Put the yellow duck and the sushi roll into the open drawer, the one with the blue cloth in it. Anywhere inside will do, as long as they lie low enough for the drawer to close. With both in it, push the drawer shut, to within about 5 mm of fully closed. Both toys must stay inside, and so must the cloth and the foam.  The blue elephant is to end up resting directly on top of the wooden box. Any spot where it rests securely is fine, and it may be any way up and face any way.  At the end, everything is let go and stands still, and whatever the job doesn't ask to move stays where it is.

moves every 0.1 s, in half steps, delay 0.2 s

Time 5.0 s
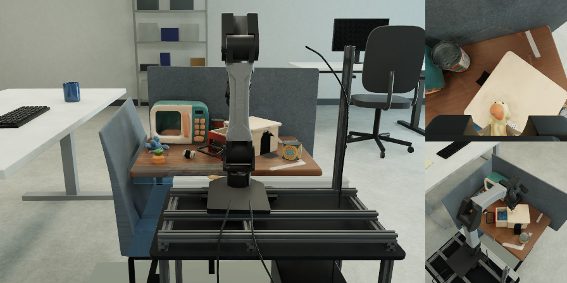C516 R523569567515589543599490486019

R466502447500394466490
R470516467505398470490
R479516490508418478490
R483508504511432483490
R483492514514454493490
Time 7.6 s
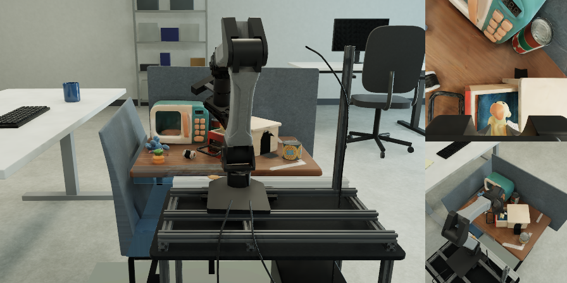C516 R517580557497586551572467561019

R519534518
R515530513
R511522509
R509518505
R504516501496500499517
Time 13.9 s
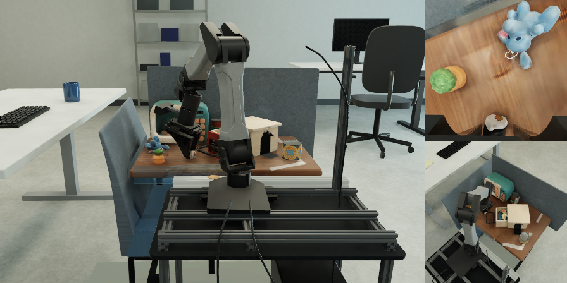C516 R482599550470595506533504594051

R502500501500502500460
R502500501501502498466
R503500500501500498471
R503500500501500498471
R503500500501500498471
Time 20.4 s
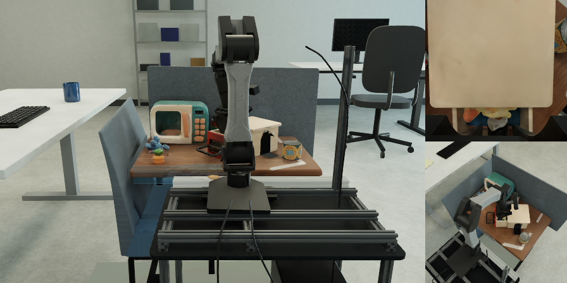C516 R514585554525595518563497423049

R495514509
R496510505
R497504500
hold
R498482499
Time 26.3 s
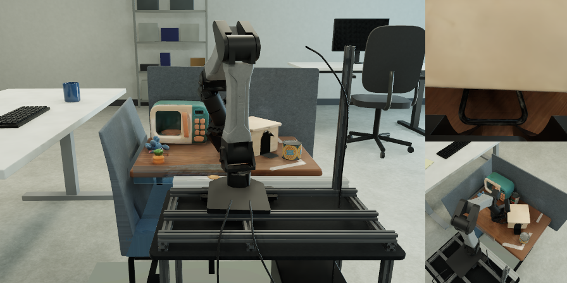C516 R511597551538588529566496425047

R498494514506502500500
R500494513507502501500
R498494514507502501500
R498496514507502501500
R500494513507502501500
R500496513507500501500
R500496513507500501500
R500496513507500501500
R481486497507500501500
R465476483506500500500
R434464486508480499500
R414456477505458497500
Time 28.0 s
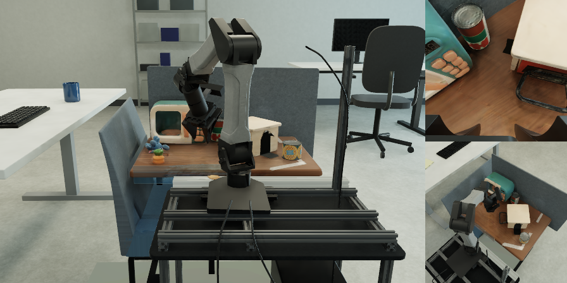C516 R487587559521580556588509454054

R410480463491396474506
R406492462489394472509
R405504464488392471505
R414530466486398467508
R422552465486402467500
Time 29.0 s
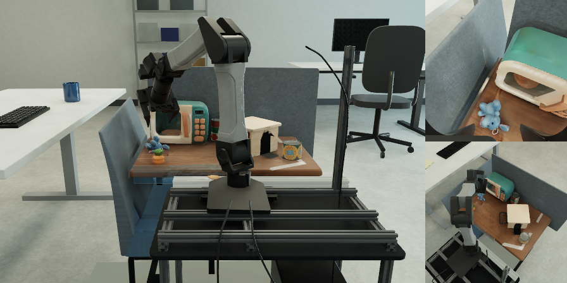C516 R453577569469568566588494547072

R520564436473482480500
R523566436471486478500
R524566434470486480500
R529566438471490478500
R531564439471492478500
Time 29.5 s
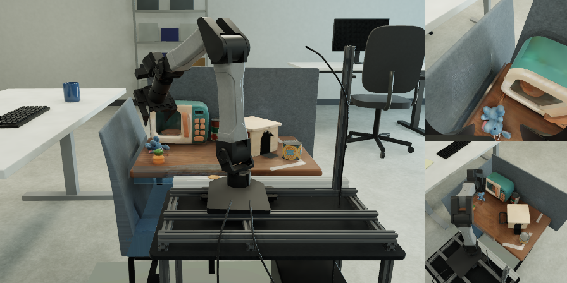C516 R452576569465567565585493552072

R533556446474496478500
R530544455479498482500
R528530466483500486500
R524520475488500490500
R519510484491502492500
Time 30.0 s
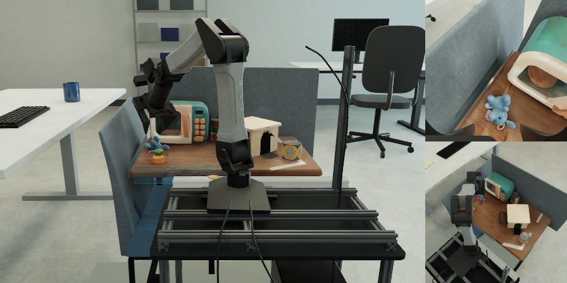C516 R453583563467574558582493556072

R512504492495502496500
R508500496
R502496501
R500494503
R500494503
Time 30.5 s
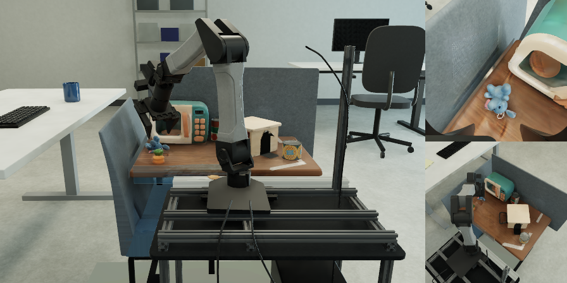C516 R456585561470578555582492557072

R500494503
R500494503
R500496503
R500494503
R499494504
R499494504
R497494503
R495504512496492507500
R495514522492486512500
R486532532491484513500
R475548545495486512500
R460560544498486509500
R452556544500488506500
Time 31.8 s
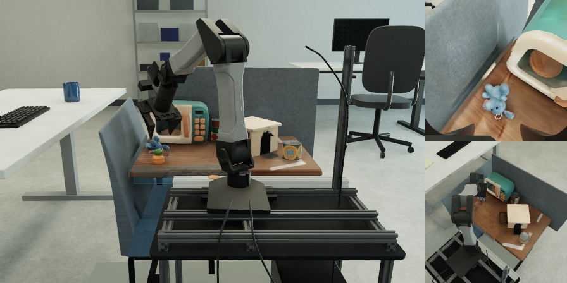C516 R457588563465579550581498559072

R454538548505492507500
R454524551509494508500
R456506552512494510500
R459498549512494510500
R465492541511494509500
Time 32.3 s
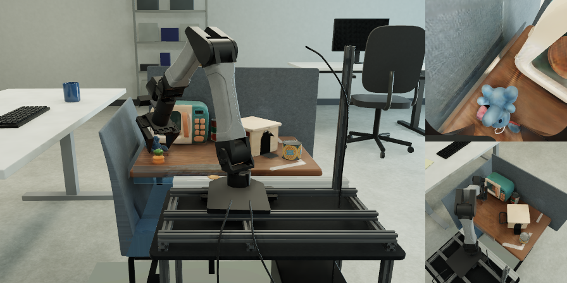C516 R454600566465582545579500561072

R469490537511494509500
R473488532509494508500
R474490530509496508500
R475492529508496506500
R475492529508496506500
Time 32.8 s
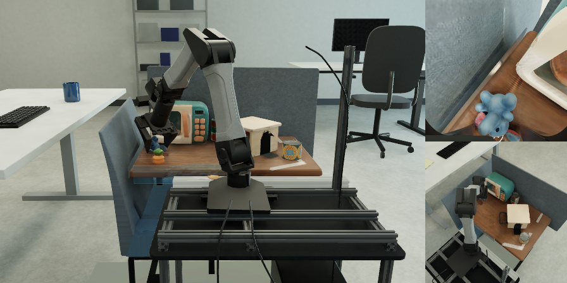C516 R452600567464581546579500561072

R479492524506496505496
R486494517505496504500
R494498508503498503460
R500502503500500500460
R503504500498500499460
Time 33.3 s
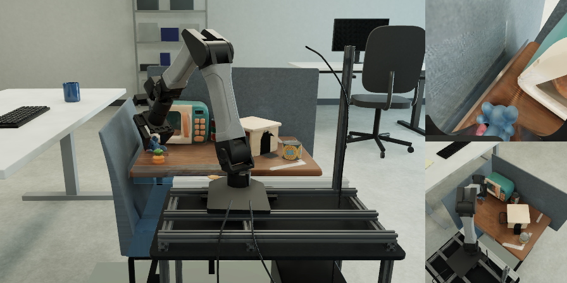C516 R449599571460578549578501563054

R504506498498502499462
R504504498498502499464
R504502498498502499465
R504502498498502499465
R504502498
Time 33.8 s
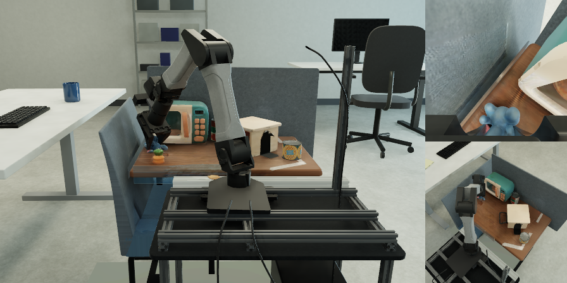C516 R449599571460578548578501563035

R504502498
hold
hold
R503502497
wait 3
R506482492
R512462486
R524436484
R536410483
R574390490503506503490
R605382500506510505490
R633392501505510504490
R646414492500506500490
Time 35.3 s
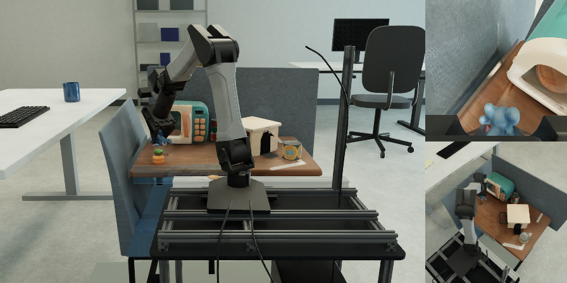C516 R458588571463578550581501559035

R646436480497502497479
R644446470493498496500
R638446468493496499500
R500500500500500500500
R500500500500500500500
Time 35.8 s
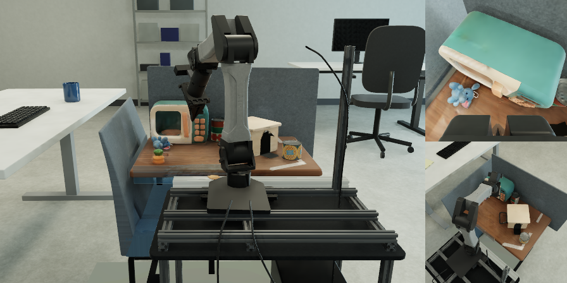C516 R490574575470578555588501547000

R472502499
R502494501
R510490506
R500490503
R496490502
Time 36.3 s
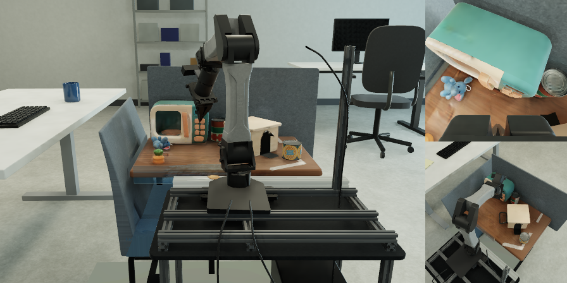C516 R491575575471579554588500547000

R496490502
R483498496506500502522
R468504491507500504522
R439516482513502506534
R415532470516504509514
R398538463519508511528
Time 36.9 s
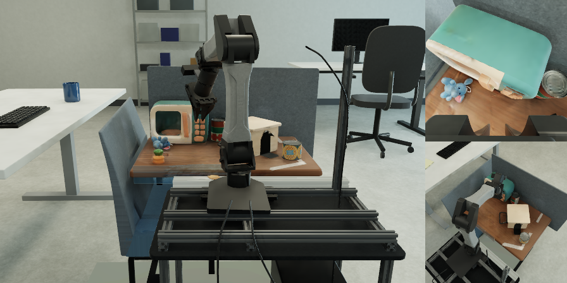C516 R487576575470578555588501547028

R390532469525512514517
R401520484530516515523
R413512491531518516510
R439502504527518515513
R459502508521516512500
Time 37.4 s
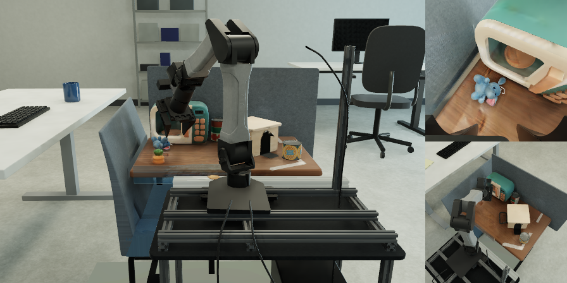C516 R465586564466572560587500550070

R481502510513514509500
R495508506507510504500
R503516500503508500500
R504520495
R504522493
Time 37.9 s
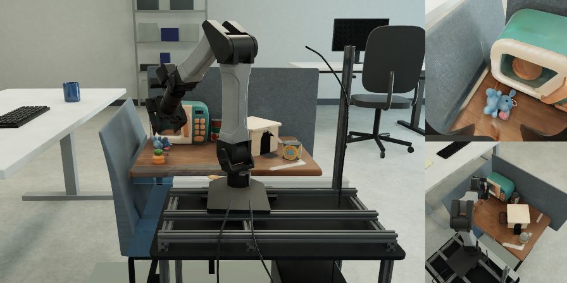C516 R460584566465564568589501545073

R502522491
R502520491
R502514494
R501506498
hold
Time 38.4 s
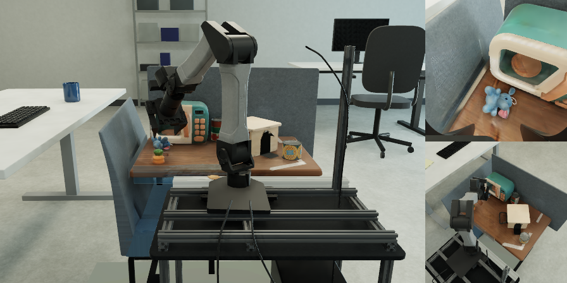C516 R460587565467565568590500543073

hold
hold
hold
hold
R496506502497512500500
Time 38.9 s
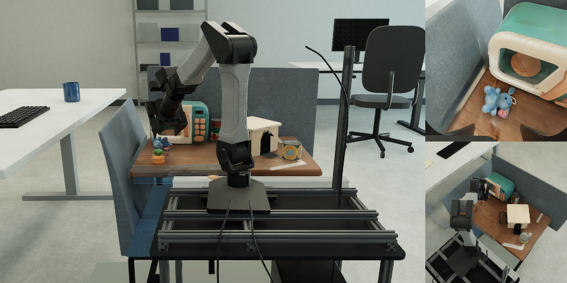C516 R460587565467565569590500543073

R490512505497522500500
R484522515497530500500
R481520528499532502500
R481512550503526503500
R478504566508518506500
R477500567509510508500
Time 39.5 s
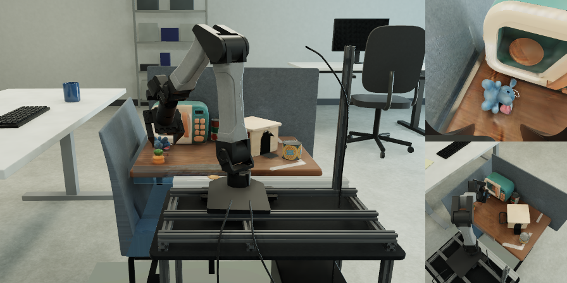C516 R459596565479569569595498531073

R476500569509506508500
R481494565509504508500
R484492562509504508500
R488496548506502505500
R492498538
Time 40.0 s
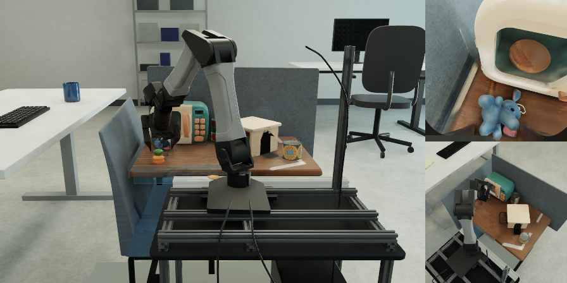C516 R455600573480568571596499527072

R494498529
R499498523
R499498520
R500498518
R500498518
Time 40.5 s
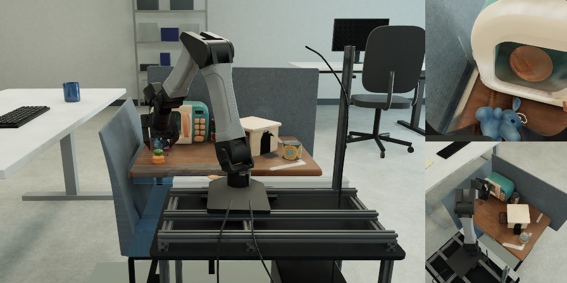C516 R454600576480566572596500527072

R500498518
R501498514500500500460
R502498507498498499460
R502498501500498497460
R503498500500498497460
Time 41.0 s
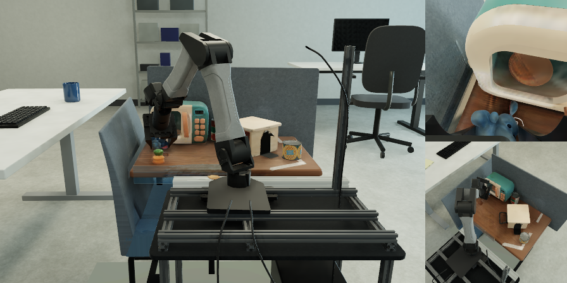C516 R454601578480566573597501526049

R501498498498498499460
R501500498498498499460
R504484483
R507468467
R508440457
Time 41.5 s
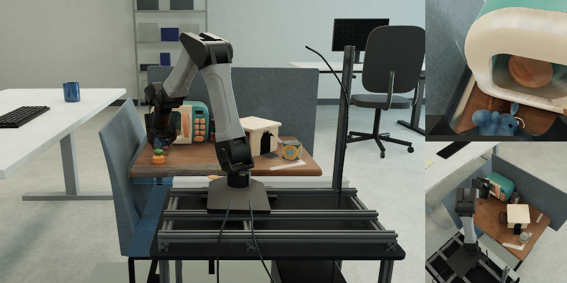C516 R454600579480566573596500527049

R509410450
R512366461
R516334472
R554334486505502504490
R594350488
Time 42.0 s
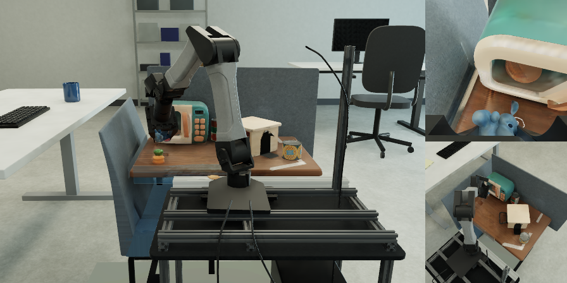C516 R456587574480568571596499527049

R643402483
R663446481494498498490
R660472476493494496490
R652490466493488496490
R646498464491484498490
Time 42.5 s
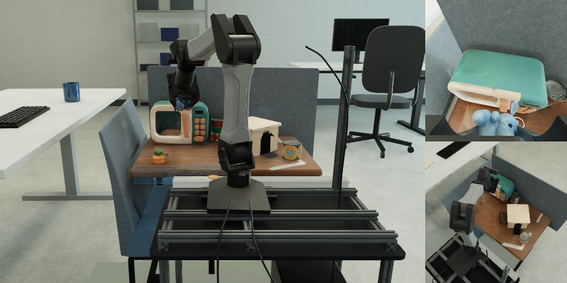C516 R482564579484563576598501520049

R639494466493482499490
R637490469496482502490
R630486471497480503490
R623486476500480503490
R619482483503480503490
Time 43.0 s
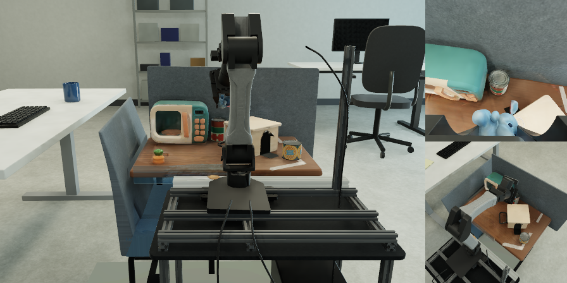C516 R519564577486567573598501517049

R570512494504478501490
R527554496503480503490
R485568496500480503490
R474568496502484504490
R483544504506490502490
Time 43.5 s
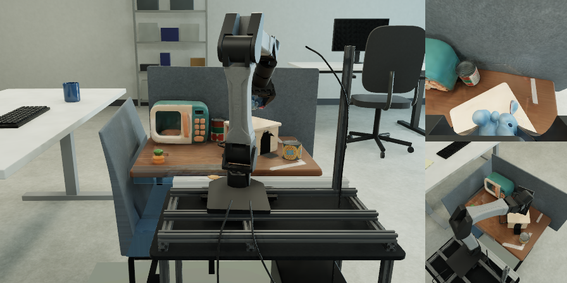C516 R537568574483568571598502522049

R488526511510494501490
R490510512511494499490
R490506512510496501490
R488506508507496501526
R488508505507496501526
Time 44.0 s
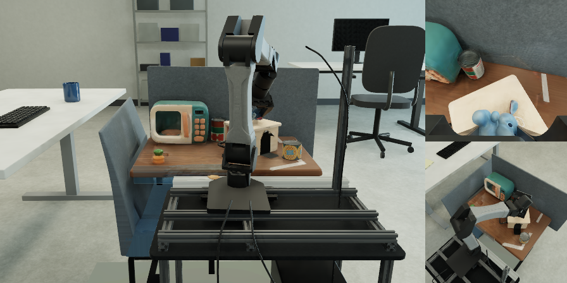C516 R536573574480568571597503524049

R487510502504496501525
R489510501504496501505
R490506499
R493500502
R495496503
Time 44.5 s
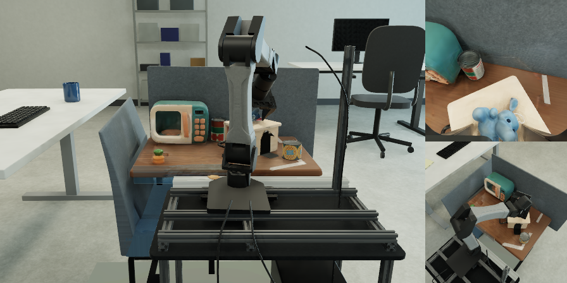C516 R536575574479567571597503525074

R494496500
R496496499
R497496497
R498496499
R498496499
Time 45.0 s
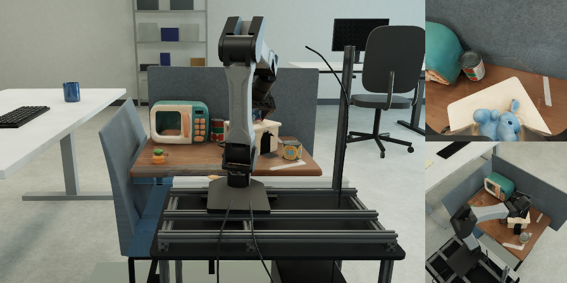C516 R535575575479566572596503526074

R498496499
R500496497
R500496497
R504484485
R508474472
R509452450
R507440430
R498430422493502502500
R484422426490500502500
R479430445492500504500
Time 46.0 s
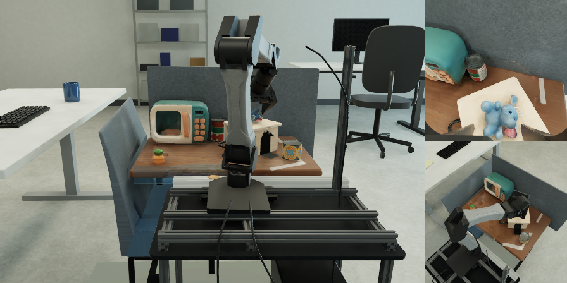C516 R536566568479563575597501526074

R481442458493500502500
R488472468490500502500
R492490475489500504500
R496494483490500502500
R498490490493500502500
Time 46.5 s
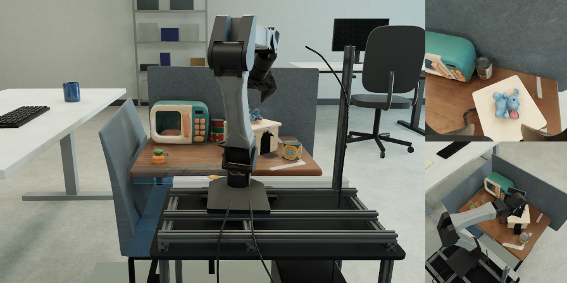C516 R533557562479564574597501526074

R500488494
R501486496
R501490498
hold
R501504498
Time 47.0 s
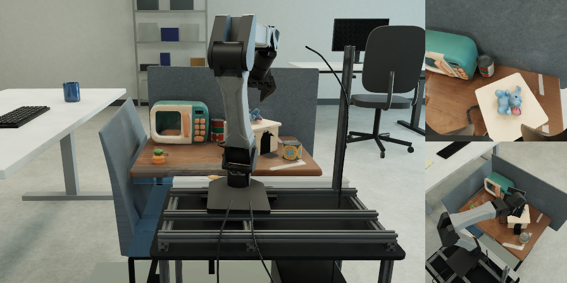C516 R533555561479565573596502526074

R501506498
R503504503
R503504503
R503504503
hold
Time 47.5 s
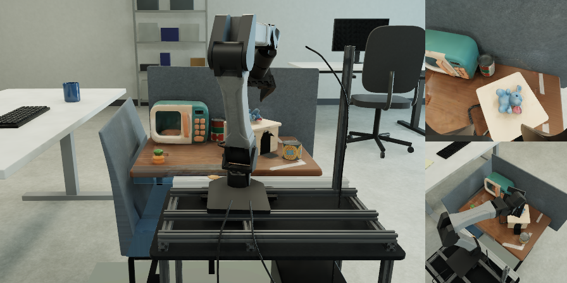C516 R532555560478566572596503526074

hold
hold
hold
hold
hold
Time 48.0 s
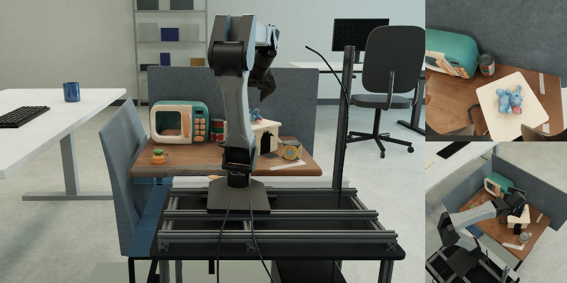C516 R533556560478566572596503526074

hold
hold
hold
hold
hold
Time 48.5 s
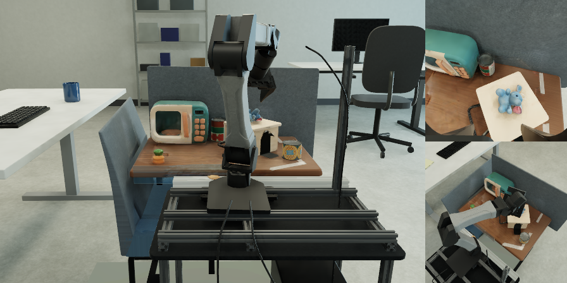C516 R533556560478566572596503526074

hold
hold
